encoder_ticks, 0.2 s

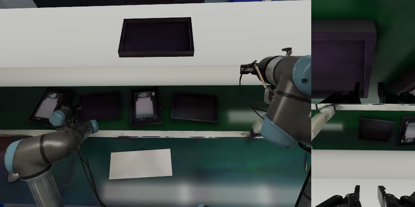R joints 68 -108 74 -98 -75 -16, 480 -280 688, 71 0 -71, 0 100 0, 34. L joints 106 -46 101 -188 -96 6, 718 625 51, 69 10 -71, -14 99 1, 34. Camera 2 3 1223, 53 6 -84, 3 -100 -5
2823,814,2887,932,1198,1868,34,3255,1519,3191,-95,958,2118,34

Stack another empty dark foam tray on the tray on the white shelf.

2823,814,2887,932,1198,1868,34,3254,1551,3176,-112,959,2116,34
